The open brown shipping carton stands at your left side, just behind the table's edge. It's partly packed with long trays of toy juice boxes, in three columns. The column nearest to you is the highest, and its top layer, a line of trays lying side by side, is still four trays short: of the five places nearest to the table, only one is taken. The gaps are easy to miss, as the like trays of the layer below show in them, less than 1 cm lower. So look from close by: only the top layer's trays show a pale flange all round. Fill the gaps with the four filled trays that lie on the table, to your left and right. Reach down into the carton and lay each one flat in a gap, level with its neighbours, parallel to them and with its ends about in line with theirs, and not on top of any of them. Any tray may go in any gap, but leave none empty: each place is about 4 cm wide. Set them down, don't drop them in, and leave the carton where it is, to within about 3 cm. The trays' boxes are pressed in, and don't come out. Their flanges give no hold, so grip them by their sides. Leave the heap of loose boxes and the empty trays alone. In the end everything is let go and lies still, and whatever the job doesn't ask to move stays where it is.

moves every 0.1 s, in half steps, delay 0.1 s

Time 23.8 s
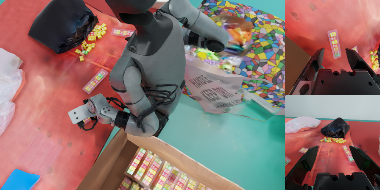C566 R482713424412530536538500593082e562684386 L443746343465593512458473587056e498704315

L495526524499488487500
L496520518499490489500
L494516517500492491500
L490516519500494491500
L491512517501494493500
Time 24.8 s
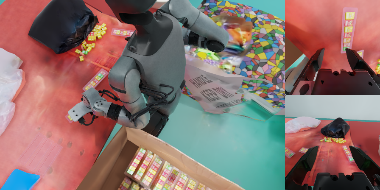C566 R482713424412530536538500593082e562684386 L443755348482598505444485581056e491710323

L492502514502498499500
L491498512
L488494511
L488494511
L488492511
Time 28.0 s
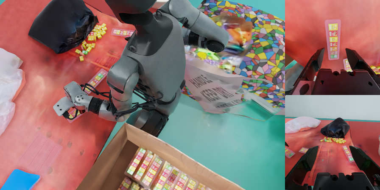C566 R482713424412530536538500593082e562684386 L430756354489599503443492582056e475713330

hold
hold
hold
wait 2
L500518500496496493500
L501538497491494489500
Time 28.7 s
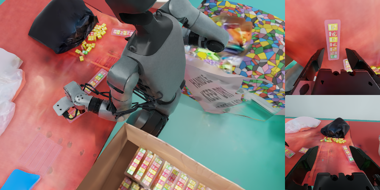C566 R482713424412530536538500593082e562684386 L429756354490599502443492582056e474713331

L503546496488492486500
L504544495487492484500
L503530498492494490500
L505520497496496493500
L503510498499498498492
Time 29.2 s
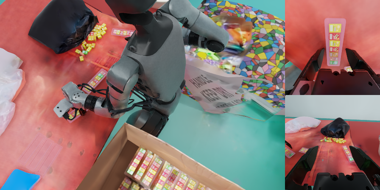C566 R482713424412530536538500593082e562684386 L429763353498600496439502579056e471713334

L503506501499500498492
L501502502500500500463
L501502502500500500467e504502511
L501500502500500500480e503502510
L500500500500500500488
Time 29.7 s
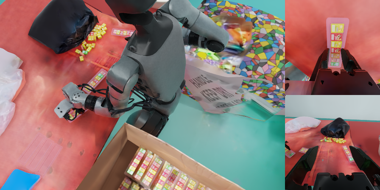C566 R482713424412530536538500593082e562684386 L429764353498600494438503578029e471713334

L501500502500502500488
L503500501500500500488
L500488500504500507490
L500476500509500511490
L497458502513500520490
L492444507516500525490
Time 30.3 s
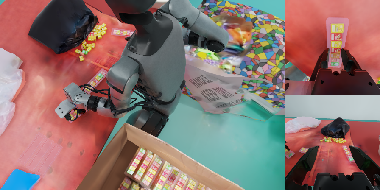C566 R482713424412530536538500593082e562684386 L430763353494600497438499579029e473713334

L492456507511500519490
L491474505506500510490
L495490503
L498496501
hold
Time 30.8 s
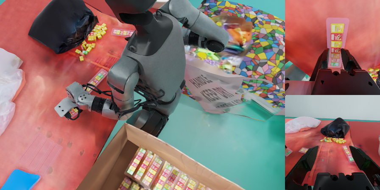C566 R482713424412530536538500593082e562684386 L429757354485599502439489579029e477713332

L498496501
hold
hold
hold
hold
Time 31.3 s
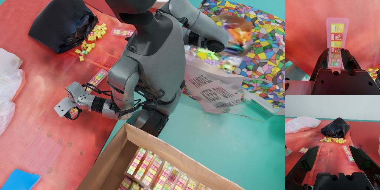C566 R482713424412530536538500593082e562684386 L429757354485599503439489578029e478713331

L500494496505506509490
L500486491508512518490
L501474481513520527490
L500464479514524533490
L506454469516526537490
L510448465515524540490
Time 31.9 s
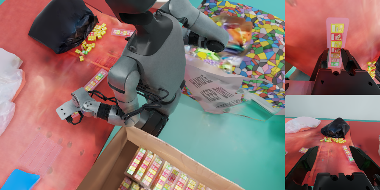C566 R482713424412530536538500593082e562684386 L431753350471595512451475583029e484711325

L515438453513524541490e568464449
L518432446513524541490e569456452
L522424442510522538490
L524422441508520535490
L524418441506516531490
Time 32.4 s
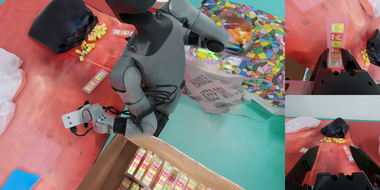C566 R482713424412530536538500593082e562684386 L436741339450582527475456586029e499702313

L527418437506514527490
L533418436504512523490
L535420435504510519490
L543420433503504514490
L547422428505500509490
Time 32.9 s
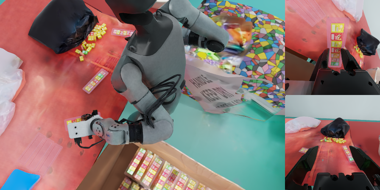C566 R482713424412530536538500593082e562684386 L443724326441571537492449586029e511687308

L559424417504492500490e544404501
L566422413506488494490e536398503
L568444416504482486490
L561466425505480484490
L561484429500478479490
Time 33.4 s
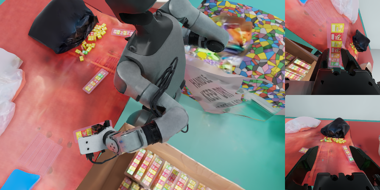C566 R482713424412530536538500593082e562684386 L457710313442571539487444582029e518670308

L562506431498476476490
L563524433495476475490
L562534435494476473490
L563544440494478473490e501478502
L563550444494478473490e499482498
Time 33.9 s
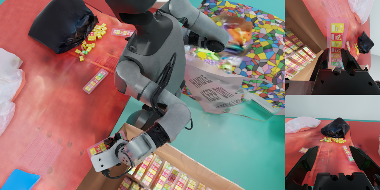C566 R482713424412530536538500593082e562684386 L468714302449579533468447578029e519666309

L563556444493480474490
L545536457494484481490
L546538459492486482490
L550546458491484480490
L561560453489482476490
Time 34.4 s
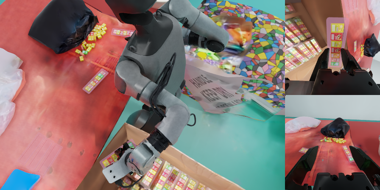C566 R482713424412530536538500593082e562684386 L477725296458586529453452574029e519667308

L548540459492486482490
L551540460489486481490
L554546461489486481490
L562560459487484477490
L555540463489488481490
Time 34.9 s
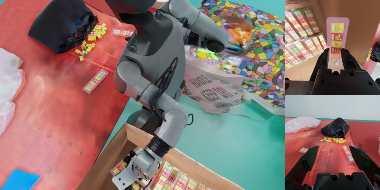C566 R482713424412530536538500593082e562684386 L484737292465591524442460571029e518672308

L557540463488488479490
L560546464488486479490
L566560463486486476490
L557540466487488480490
L562538468487490480490
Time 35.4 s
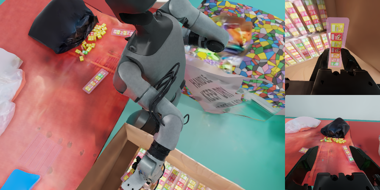C566 R482713424412530536538500593082e562684386 L492749288474595518433469568029e516678308

L565544468486488478490
L575558470484486475490
L564538471486490478490
L568538474484490479490
L570542474483490477490
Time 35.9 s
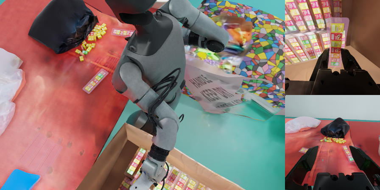C566 R482713424412530536538500593082e562684386 L500761286483598511427480565029e513685309

L571550476482490476490
L570534477485490477490
L564526480485492481490
L559520483486492483490
L554518486487494484490
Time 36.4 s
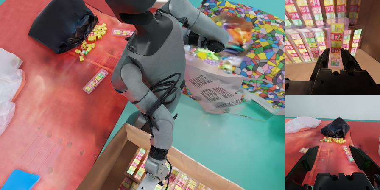C566 R482713424412530536538500593082e562684386 L507771285492600503422492562028e510691310

L551512485489494484490
L548508487489496485490
L545504486490496487490
L542500486491496489490
L541500487493496488490
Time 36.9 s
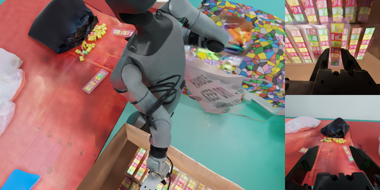C566 R482713424412530536538500593082e562684386 L510776286497600498421498561028e509695312

L539498488494498490490
L539498488494498490490
L537496484492498490490
L533494486494498490490
L531490485495498491490
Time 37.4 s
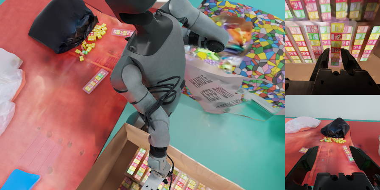C566 R482713424412530536538500593082e562684386 L512778286499600497420501560028e507696312

L531488485495498491490
L529488486495500491490
L528488484495500491490
L529488486496498493490
L524490489497498495490
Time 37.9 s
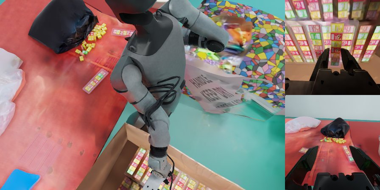C566 R482713424412530536538500593082e562684386 L513778285501600495420503559028e508696312

L516494491
L506496494
L503498496
hold
hold
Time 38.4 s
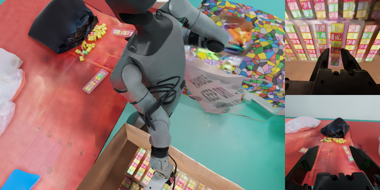C566 R482713424412530536538500593082e562684386 L516777284503600494419505559029e508696312

hold
L498506501499498498490
L499512503496498497490
L500514504
L499514503496498497490
L500514504
L500514504498496497490
L500510500
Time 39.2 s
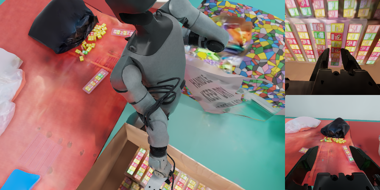C566 R482713424412530536538500593082e562684386 L515780285504600493419508557028e506697312

L500510500
L500510500
L501508502
L502504503
hold
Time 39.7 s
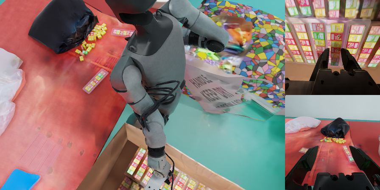C566 R482713424412530536538500593082e562684386 L516782284505599491418509556029e503699312

L497502502
hold
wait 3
L498502501500500500514
L499502503500500500507
hold
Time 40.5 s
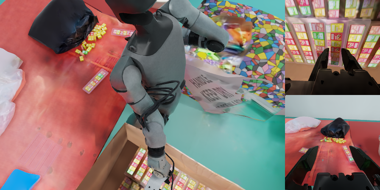C566 R482713424412530536538500593082e562684386 L515782285505600492418509556034e503699312

hold
hold
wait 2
L500496500
L500492500
L500488500
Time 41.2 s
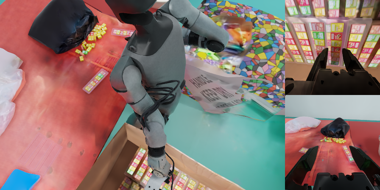C566 R482713424412530536538500593082e562684386 L516782285506599491418510557035e504699313

L497486502
L494480501
L492474502
L485454497508510502500
L477438497517520502500
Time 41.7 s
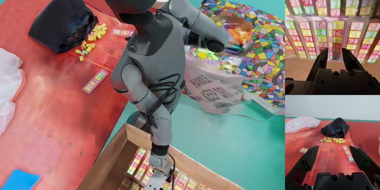C566 R482713424412530536538500593082e562684386 L517777285507599492419510557035e510695313

L470426500524528498511
L463426512527528499511
L469440515522522499507
L467440519520522503511
L462436519516524505510
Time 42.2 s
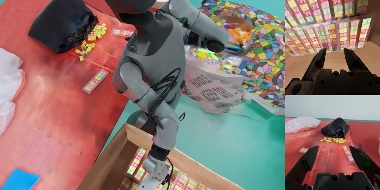C566 R482713424412530536538500593082e562684386 L513762285508600505431503572048e514684309

L457430517515528506506
L451432523513528507500
L449430524513528507500
L447428525512528509500
L460452515507520508500
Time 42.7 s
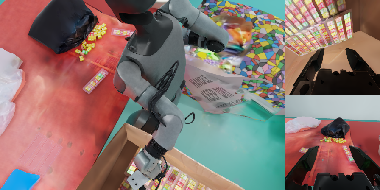C566 R482713424412530536538500593082e562684386 L506747289509599513446494584056e516673306

L461454520505520509500
L455446523506522510500
L448432527504528511500
Re503498510 L458454519503520510500
Re504498511 L458456523503520510500
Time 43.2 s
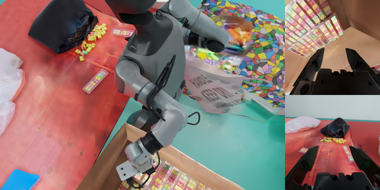C566 R482713424412530536538500593082e562684386 L499735293506598516462487592056e517664306

L455448525501524511500
L447438532501528513500
L441440538500530516500
L439444539500532516500
L443448537500530516500e486452499
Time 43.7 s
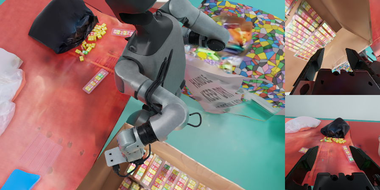C566 R482713424412530536538500593082e562684387 L490725300502599517480484597056e516658306

L440454540498530517500e480452497
L431460545498530522500
L433468544500528521500
L432476542500528521500
L428486543498528522500
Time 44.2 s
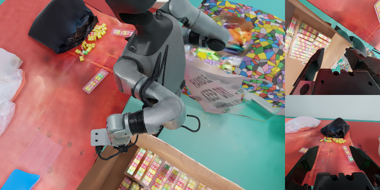C566 R482713424412530536538500593082e562684388 L479716308496599516503484599056e512650305

L433492540500526521500
L433506540499522523500
L431518541499520523500e461510476
L427526545500520525500e451516470
L432534547501512522500
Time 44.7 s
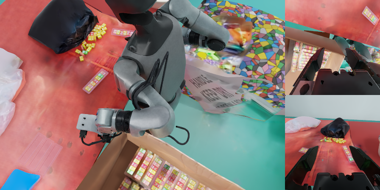C566 R482713424412530536538500593082e562684388 L465718316485598516524488596056e505651300

L432538547502506524500
L438540548503502521500
L460526531502500515500
L464528534501494513500
L458532540500490516500e455540489
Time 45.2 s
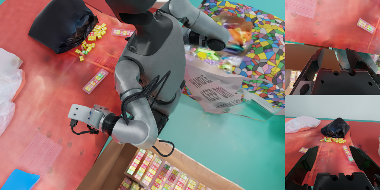C566 R482713424412530536538500593082e562684388 L453726325473595518531491595056e494659294

L460528543503492514500e454536491
L468526541504484511500
Re504498511 L466526546505476513500
Re504498511 L468526557508470510500
L478526556509464504500
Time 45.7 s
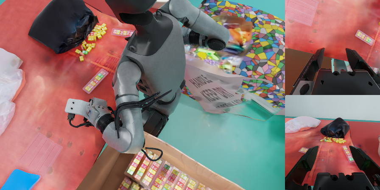C566 R482713424412530536537500593082e562684389 L445732335461591516520491598056e485670294

R501524518497496490488 L492522559512462498500
R502548536495488478488 L498520563515458494500
R506568552493486467480 L503516563515462489500
R510574559490486462486 L504514560515464485500
R511560549492492470492 L503510542509474488500
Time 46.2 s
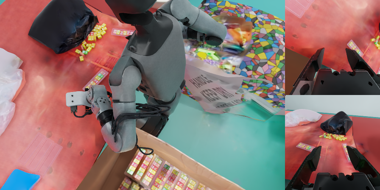C566 R481720429413540528530499595063e562687397 L442737349459590513491482598056e480689299

R510558551491492468500 L499514544510474485500
R511558556489492465500 L497516552512472484500
R509546550492492470500 L493512545512478489500
R512546550491494468500 L494518547510478485500
R512550558491494464500 L487524555512474484500
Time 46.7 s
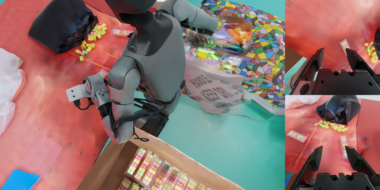C566 R480732438422560517521500598058e556692411 L442740359468594513469477592056e477702310

R507552567493492458500 L483532576516466480500
R513554564491496455500 L484538571512466477500
R515538544493500467500 L488526548508476486500
R516534537494500469500 L490524544505478488500
R512530534495500471500 L490522547503478489500
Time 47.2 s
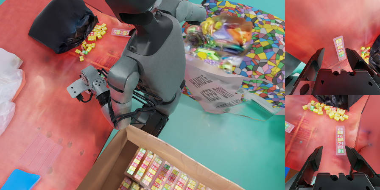C566 R480743448439579508515502599058e547693425 L441748372481597516446476581056e475711324

R506526540498498471500 L487520555505478488500
R511518528498502480500 L489512534502486495500
R512516525501502481500 L492508527500488496500
R506514527503502485500 L491506528501490497500
R502512529503500485500 L491506533503490496500e501506543
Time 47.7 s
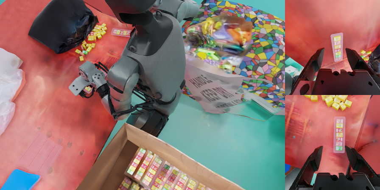C566 R480749451453588502514505599058e541694430 L441753379488598514434482573056e475713333

R507512528504502486500 L490504526502492499500e503504537
R504508528506502490500 L487500526503492501500
R504504528507502492500 L483496519502494503500
R500500525506502494500 L487494521504496503500
R498498524506502494500 L486494519502496503500
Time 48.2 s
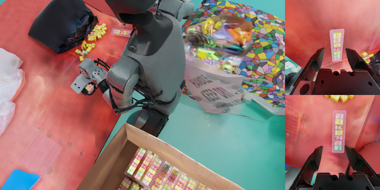C566 R481753452460592501513505599058e537694432 L442756383492599512429486569056e476714339

R498498526506502494500 L485494522504496503500
R498500524506502494500 L486494524504494503500
R499498523507502496500 L486492519504496503500
R497494523506502499500 L486488517503498505500
R497490523506502499500 L484486513504500507500
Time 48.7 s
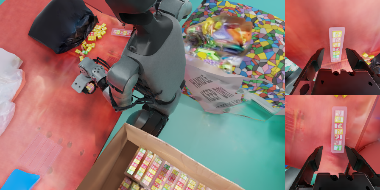C566 R481755452464593500513505599058e535694433 L442757384494599511426488567056e475714342

R495488524505502502500 L485486515504502507500
R495488524507502501500 L486486517506502506500
R496488525507504501500 L487486514506502506500
R496490521505504502500 L491490512
R497494515 L493492508
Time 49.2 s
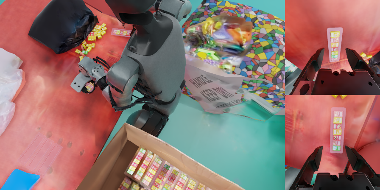C566 R481755454464593501513504599058e534694433 L440756385492599512426486566056e475714342

R498496508 L496494505
R498496505 L499496503
hold
hold
hold
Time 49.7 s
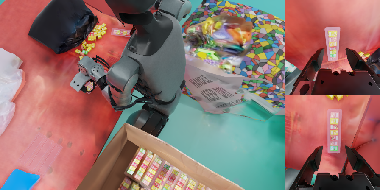C566 R481754455464593503515502599058e534694434 L440755386491599513427485566056e474714342

hold
R500518500501500493500 L500520500494498497500
R503538501501500486500 L500538500487496493500
R506548499500500479500 L500548496482492489500
R514548497500502475500 L502546492481492490500
R512534498499500482500 L501532490485494494500
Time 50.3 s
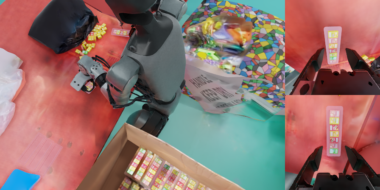C566 R479759456470595504515501599058e530695434 L440760387495600508425491566056e473713345

R514524497500500488500 L500522491492496498500
R511514496500500496490 L499512494496498500492
R503508494499500498490 L498506497497498499492
R506508494498500497462 L499504498499498498463
R507506496498500497467 L499502498500498500467
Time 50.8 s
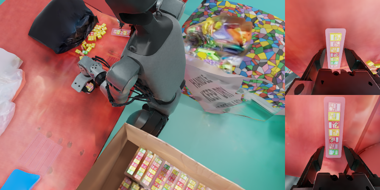C566 R480762456474597504515500599044e526696434 L440764386497600503424496565043e472713347

R504506495499498498479 L499502498500498500480
R503506496499498498488 L499502498500498500488
R503504496499498498488 L499502498500498500488
R504504495499500498488 L499502498500500500488
R504492495 L500490500503500505490
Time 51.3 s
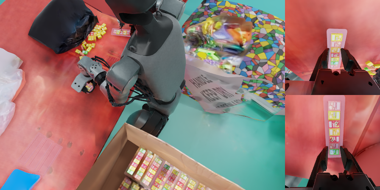C566 R480762456475597504515500599029e526696434 L440764386497600503424495564029e472713347

R504480495 L500478500506500510490
R503462496 L497458499511500519490
R497448499 L493442504514502529490
R497460499 L493456504510502522490e528504489
R499480498 L494474506507502512490e518502499
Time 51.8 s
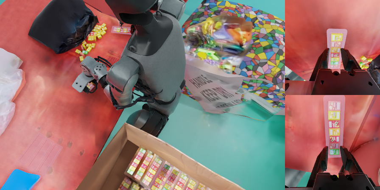C566 R481756456476597504514499599029e528694435 L440758385487599509424484563029e476714344

R500494500 L496490505
L496496497
L497496499
hold
hold
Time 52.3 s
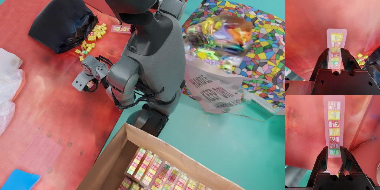C566 R481755456476597504515500599029e528694435 L439756386484598511425481563029e478714344

hold
hold
hold
L497494495506508506490
L494488490510514510490
R483502477497492499490 L496478484519524517490
